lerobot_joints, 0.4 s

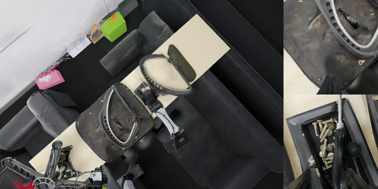R joints -2 104 76 -36 2 7, 433 -255 94, 44 -5 -90, -18 -98 -3, 40. L joints 39 70 83 -89 42 68, 228 271 285, 56 -41 -72, -57 -82 1, 0. Camera 373 -160 1466, 6 -5 -100, -60 -80 0
{"right_j1.pos": -2.4, "right_j2.pos": 103.7, "right_j3.pos": 75.5, "right_j4.pos": -35.7, "right_j5.pos": 2.0, "right_j6.pos": 7.5, "right_grip.pos": 41, "left_j1.pos": 38.9, "left_j2.pos": 70.0, "left_j3.pos": 82.8, "left_j4.pos": -88.9, "left_j5.pos": 41.8, "left_j6.pos": 68.5, "left_grip.pos": 0}

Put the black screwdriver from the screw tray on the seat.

{"right_j1.pos": -3.5, "right_j2.pos": 106.2, "right_j3.pos": 74.6, "right_j4.pos": -34.3, "right_j5.pos": 2.1, "right_j6.pos": 6.0, "right_grip.pos": 40, "left_j1.pos": 38.9, "left_j2.pos": 70.0, "left_j3.pos": 82.8, "left_j4.pos": -88.9, "left_j5.pos": 41.8, "left_j6.pos": 68.5, "left_grip.pos": 0}
